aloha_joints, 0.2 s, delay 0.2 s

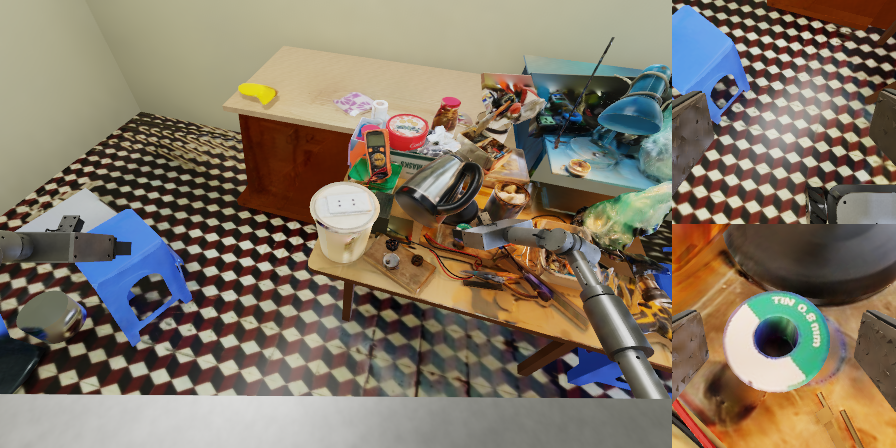R joints 107 -95 -70 -66 39 44 -37, 685 -399 62, 67 22 -71, 31 -95 0, 74. L joints 93 112 -86 -136 6 94 -13, 441 443 295, 57 0 -82, 1 -100 0, 78. Torso joints 199. Base. Camera 85 0 800, 64 -1 -77, 0 -100 1
[1.626, 1.946, -1.507, -2.375, 0.113, 1.640, -0.223, 1.00, 1.870, -1.665, -1.229, -1.158, 0.680, 0.775, -0.643, 0.95, 0.199, 0.000, 0.000, 0.000]

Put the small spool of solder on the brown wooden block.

[1.626, 1.946, -1.507, -2.375, 0.113, 1.640, -0.223, 1.00, 1.892, -1.665, -1.231, -1.122, 0.685, 0.758, -0.652, 0.41, 0.199, 0.000, 0.000, 0.000]
